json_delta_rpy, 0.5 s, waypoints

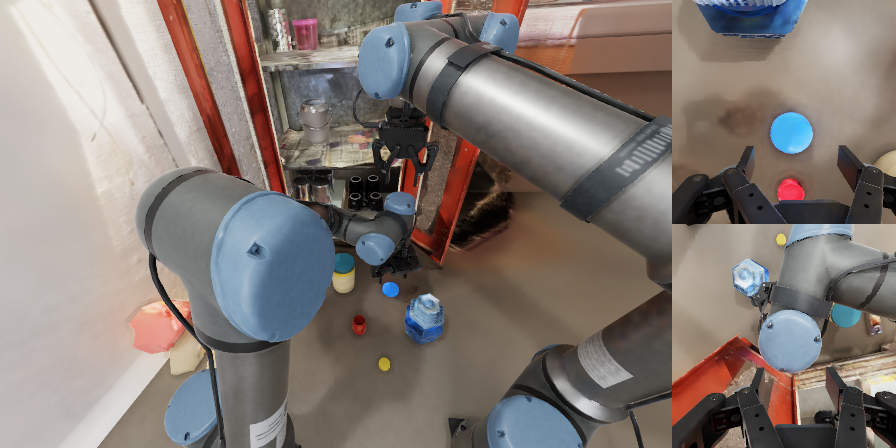R 429 -91 423, 0 -3 -100, 20 98 -3, 59. L 415 -98 67, 2 -2 -100, -31 95 -3, 78. Camera -112 -9 744, 75 12 -65, 11 -99 -6

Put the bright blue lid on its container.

{"right": {"position": {"x": -0.1, "y": 0.1, "z": 0.0}}, "left": {"position": {"x": 4.2, "y": -0.8, "z": -3.3}, "rotation": {"roll": 0.6, "pitch": 0.9, "yaw": 1.8}}}
